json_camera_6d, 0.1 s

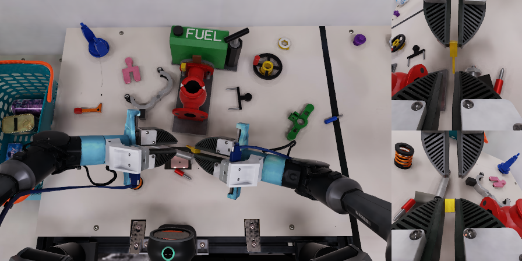R 11 47 627, -86 -17 47, 10 -98 -18, 10. L -58 36 626, 84 -1 54, -10 98 16, 13. Camera 709, -1 -28 -96
{"right": {"position": [0.011, 0.047, 0.627], "rotation": [-0.494, 0.110, -0.863, 0.095, -0.979, -0.179], "gripper": 0.010}, "left": {"position": [-0.058, 0.036, 0.626], "rotation": [0.530, 0.188, -0.827, -0.097, 0.982, 0.161], "gripper": 0.013}}

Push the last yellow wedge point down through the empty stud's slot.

{"right": {"position": [0.011, 0.047, 0.627], "rotation": [-0.493, 0.111, -0.863, 0.096, -0.979, -0.181], "gripper": 0.000}, "left": {"position": [-0.062, 0.040, 0.622], "rotation": [0.523, 0.189, -0.831, -0.109, 0.982, 0.155], "gripper": 0.014}}
